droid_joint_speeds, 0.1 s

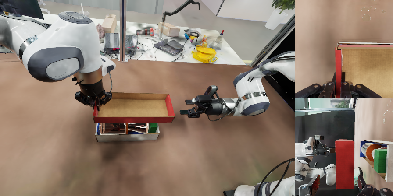R joints 8 14 -11 -150 89 87 -76, 363 -264 216, 0 100 0, 0 0 -100, 72. L joints -44 6 -6 -123 2 129 -51, 364 112 214, 0 0 -100, 1 -100 0, 9. Camera 3 2 717, 63 -16 -76, -9 -99 13

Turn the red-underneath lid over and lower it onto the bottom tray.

[0.00, 0.02, 0.01, 0.04, -0.04, 0.02, 0.00, 0.17, 0.00, 0.00, 0.00, 0.00, 0.00, -0.01, 0.00, 1.00]
